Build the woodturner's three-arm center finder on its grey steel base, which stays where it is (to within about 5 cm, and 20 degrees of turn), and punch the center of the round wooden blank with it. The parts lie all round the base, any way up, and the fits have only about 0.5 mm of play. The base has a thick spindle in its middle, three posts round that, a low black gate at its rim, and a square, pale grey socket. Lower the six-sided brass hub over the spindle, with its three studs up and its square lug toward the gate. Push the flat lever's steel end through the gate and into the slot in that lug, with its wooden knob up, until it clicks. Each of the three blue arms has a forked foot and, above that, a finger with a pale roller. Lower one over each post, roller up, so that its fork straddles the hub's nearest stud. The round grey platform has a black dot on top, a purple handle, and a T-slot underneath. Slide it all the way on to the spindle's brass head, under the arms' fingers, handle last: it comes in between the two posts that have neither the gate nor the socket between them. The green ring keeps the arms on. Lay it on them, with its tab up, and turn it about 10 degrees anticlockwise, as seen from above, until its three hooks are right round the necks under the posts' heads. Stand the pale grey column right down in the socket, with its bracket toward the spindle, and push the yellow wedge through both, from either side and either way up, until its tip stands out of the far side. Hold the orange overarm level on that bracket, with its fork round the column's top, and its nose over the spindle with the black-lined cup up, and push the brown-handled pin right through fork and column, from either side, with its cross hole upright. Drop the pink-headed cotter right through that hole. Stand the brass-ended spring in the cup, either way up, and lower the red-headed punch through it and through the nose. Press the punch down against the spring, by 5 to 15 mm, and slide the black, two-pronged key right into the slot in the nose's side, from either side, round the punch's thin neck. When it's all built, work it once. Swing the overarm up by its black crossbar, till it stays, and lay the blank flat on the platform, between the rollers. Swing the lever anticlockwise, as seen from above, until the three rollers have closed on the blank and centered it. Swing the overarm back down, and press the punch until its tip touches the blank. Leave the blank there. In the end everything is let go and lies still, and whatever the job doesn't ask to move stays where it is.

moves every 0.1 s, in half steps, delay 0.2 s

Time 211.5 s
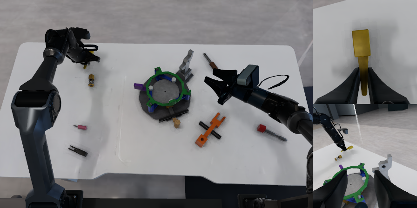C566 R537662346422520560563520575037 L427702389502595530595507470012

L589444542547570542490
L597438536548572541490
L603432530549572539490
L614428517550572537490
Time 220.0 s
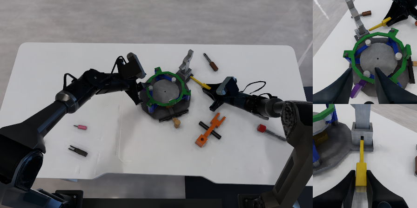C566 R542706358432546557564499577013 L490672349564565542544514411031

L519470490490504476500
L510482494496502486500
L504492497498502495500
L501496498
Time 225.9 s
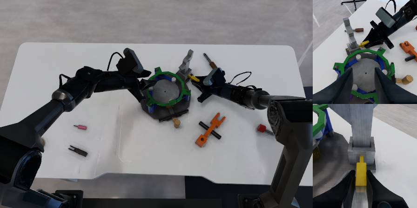C566 R532706367432546556564500577013 L494667347573557537545500411031

R494498506
R494498506
R494498506
R494498506
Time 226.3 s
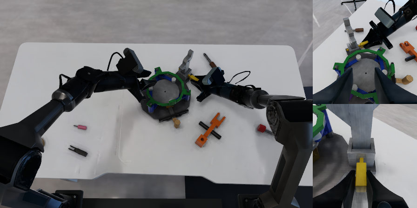C566 R531706367432546556564500577013 L494667347573557537545500411031

R494498506
R495498504
R495498504
R495498504
R495498504
R495498504
R497500501500500500516 L497484498492492493519
R500500500500498500516 L492468493484484484519
R500500500500498500512 L486444488470474472510
L481424480463468463500
R513496489 L477412471452460455500
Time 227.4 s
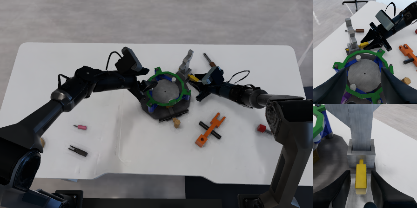C566 R531706368432546557564501577028 L493664347574555538551491414049

R522490480 L474408465445458451500
R539476462 L473408458441458446500
R558458450 L472410455437458444500
R567454478496522495500 L474414449435460443500
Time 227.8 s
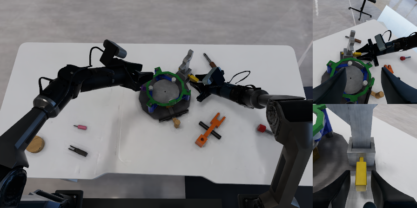C566 R533706366432548556564501577028 L489648343578546543562455435050

R569460511487544490500 L473416446435462443500
R572472531477568487500 L473420442434466442500
R575482535469580490500 L472422439434468442500
R567488512463584496500 L475428434431470443500
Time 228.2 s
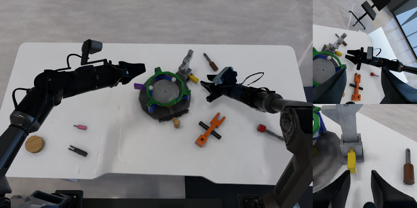C566 R544700366446554565577501563028 L484633335581536546552420471050

R561488493461586501500 L477430430431472443500
R548484467459584504500 L481438432433476444500
R538484448456582510500 L482446433435478448500
R520488419451578514500 L487458440441482454500
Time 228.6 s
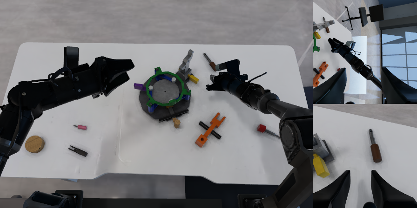C566 R554699366481570568598508520028 L480620325583526549523403512050

R503490399447574517500 L491466447447486459500
R482490371441570520500 L507488474466490474500
R469486355436566520500 L523504497482494488500
R456482348436556520500 L528512511493496496500
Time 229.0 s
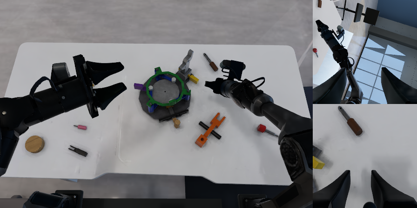C566 R555698352501587549596513474028 L479612316585520549498409541050

R450478347439548519500 L524514518
R451474361446536516500 L514514517
R455474375452528512500 L506512510
R467482399463518509500 L502508505
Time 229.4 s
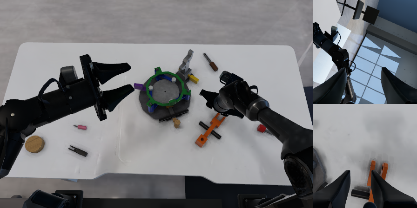C566 R546695328501599515582508444028 L484613317585519549496410543050

R473490416469514506500 L502508505
R485508448482508504500 L500508504
R497524469490504501500 L500508504
R504520484 L500508504
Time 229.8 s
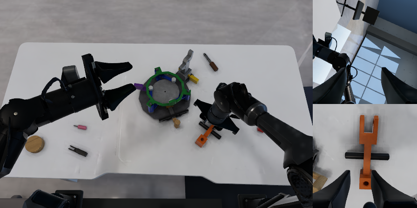C566 R540693315497600499577502436028 L484613318585519549495410543050

R506514490 L501506503
R505508496 L500506500
R505508496 L500504500
R505508496
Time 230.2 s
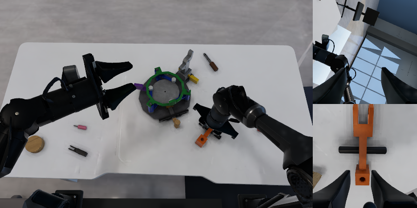C566 R540695313497600497576500435028 L484614318584520550496410543050

R505506496
R505506496
R504504497
hold
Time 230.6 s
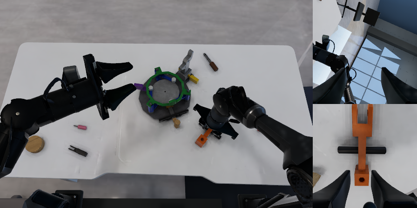C566 R541695312497600496576500435028 L484614318584520550496410543050

hold
hold
R497516501500500500512
R496530500500500500512
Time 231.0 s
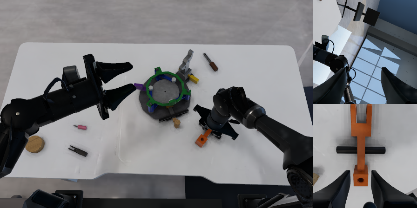C566 R541696312497600496576500435028 L484614318584520550496410543050

R496544500500500500506
R498550499
R497546498
R496542500
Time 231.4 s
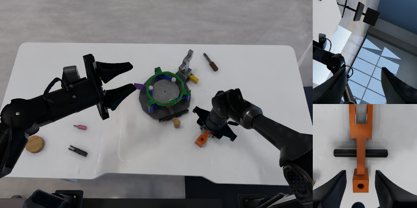C566 R541702312497600496576499435040 L484614318584520550496410543050

R496532500
R497526501
R498518499
R498514499
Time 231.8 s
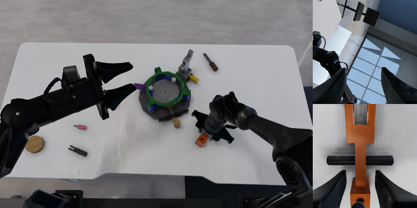C566 R541708312497600496576500435040 L484614318584520550496410543050

R498508499
R498504499
hold
hold
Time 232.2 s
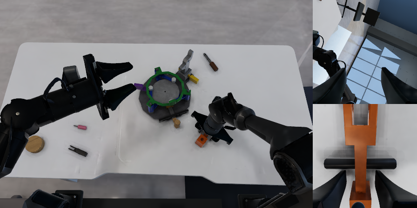C566 R540709312497600497576500435040 L484614318584520550496410543050

R498500499498500499460
R498500499498500499460
R498500499500500500476
R498500499500500500487
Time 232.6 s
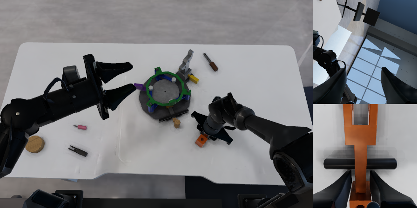C566 R540710312497600496576500435014 L484614318584520550496410543050

R498500499500500500487
R500500500500500500487
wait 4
R500476500
R500454500
R480426516509502509490
R460406530518506517490
R429390550533510532490
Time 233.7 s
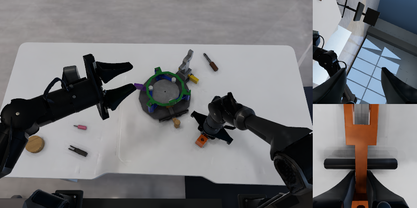C566 R540706312497600496576500435014 L484614318584520550496410543050

R410380560540514543490
R402368562544516549490
R401356564545516555490
R404344557544516557490
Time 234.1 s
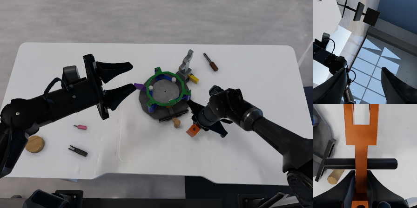C566 R527690319479597513570524433014 L484614318584520550496410543050

R411336549544516557490
R421328539543516558490
R430320532542514560490
R441318524539514558490
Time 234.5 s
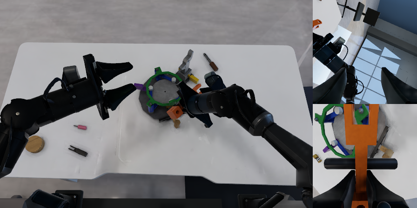C566 R512668326455582535553556436014 L484614318584520550496410543050

R450318516537512557490
R464328507533512552490
R474338502529510551490
R485356498524508543490
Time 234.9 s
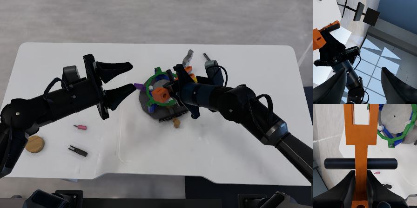C566 R502644329437559550530578445014 L484614318584520550496410543050

R492370498523508538490
R497388496519506531490
R500398496518506529490
R504422497513504521490
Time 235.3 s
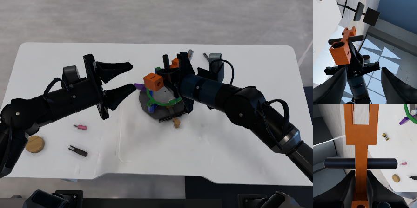C566 R499628328429543557513586451014 L484614318584520550496410543050

R507442499512504516490
R509454500510504510490
R510460503511504509490
R510462503510504506490
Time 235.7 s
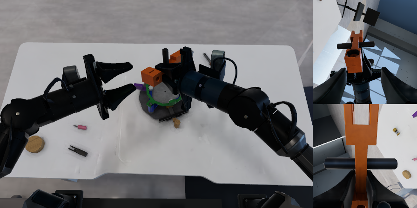C566 R498623327427537558507588452014 L484614318584520550496410543050

R508462502510504506490
R506468501508502507490
R506478501507502504490
R503488502
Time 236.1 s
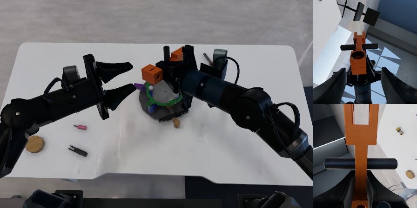C566 R499620328427534560504589455014 L484614318584520550496410543050

R502496501
hold
hold
hold
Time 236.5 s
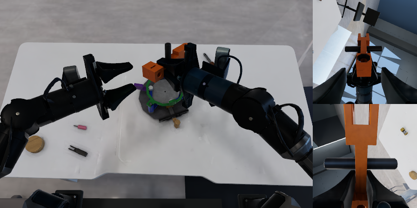C566 R499618328427532560503590456014 L484614318584520550496410543050

L510502506
L523504513497502501500
L532506520
L535504524
L533504523
L530502521
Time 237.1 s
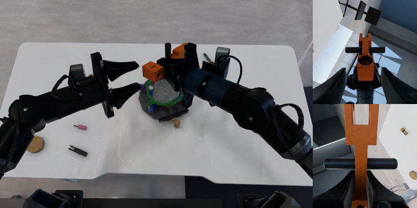C566 R499618328427532561503590456014 L489616320585522548497411545050

L525500516
L520496513
L513494510
L510492506
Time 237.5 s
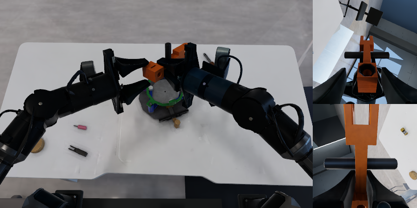C566 R499618328427532561503590456014 L493618323585522548498411545050

L507492504
L505492503
L503494502
L502492501
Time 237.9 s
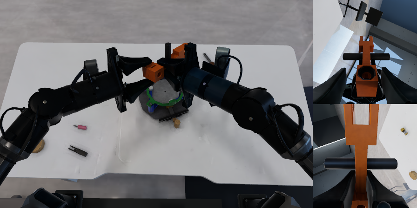C566 R499618328427532561503590456014 L494618324585522548498411545050

L502494501
L502494501
L502496501
hold
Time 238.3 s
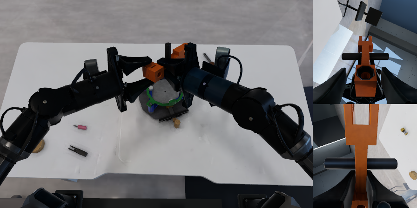C566 R499618328427532561503590456014 L494617324585522549497411545050

hold
hold
L500500500500500500460
L500500500500500500460
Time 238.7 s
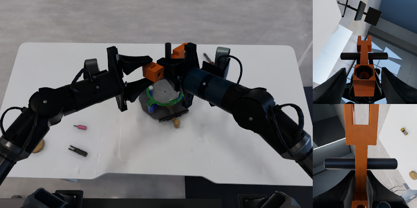C566 R499618328427532561503590456014 L494617324585521549497411545050

L500500500500500500465
L500500500500500500473
L500500500500500500473
L500500500500500500473
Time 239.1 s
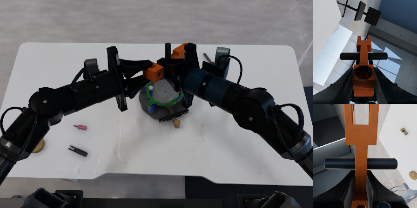C566 R499618328427532561503590456014 L494617324585521549497410544028

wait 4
R500502500500500500520 L484500496507496504490
R500502500500500500520 L467500489513494510490
R500502500500500500515 L452508496527486522490
R498506499 L441512504540480531490
R509504491 L440534533550474546490
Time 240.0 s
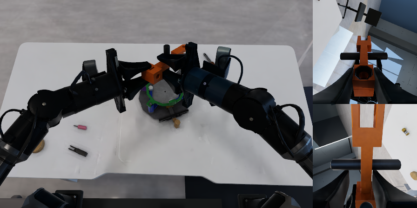C566 R499617327427531561502590457032 L492618323583523551500408540028

R520498484 L444556560554472560490
R542490466 L455566578556476568490
R557486451 L462570584556480572490
R564516499505508482500 L476568580557486575490
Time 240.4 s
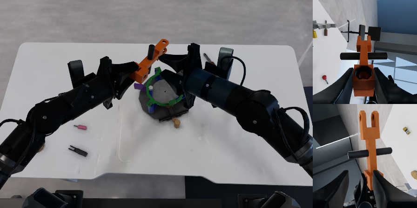C566 R502615325427529562501591459032 L483625331567528568524404515028

R566548555516516468500 L485564576557490575490
R567580606524522452500 L500554566559498574490
R568596629531526444500 L512550561560504572490
R572606638535524437500 L532550550561514571490
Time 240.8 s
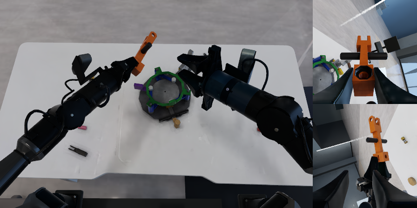C566 R513616329435531569508594466032 L480638343551531580561421492028

R576608636535520433500 L547552542562522569490
R582608628535514428500 L568564531558530564490
R586612621534512427500 L579574523556534561490
R589618611532506422500 L578578511545534550490
